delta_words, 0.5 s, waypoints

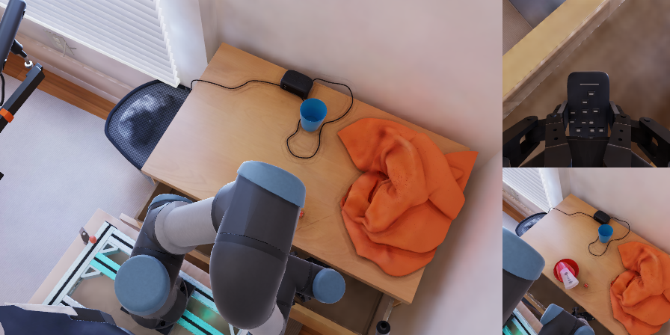R 108 1418 258, -24 93 27, -29 -33 90, 44. Camera 1323, 0 93 38, 100 0 0

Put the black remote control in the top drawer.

R right 8 down 31 near 1 tipnear 4 ccw 3 tipright 6 close 40
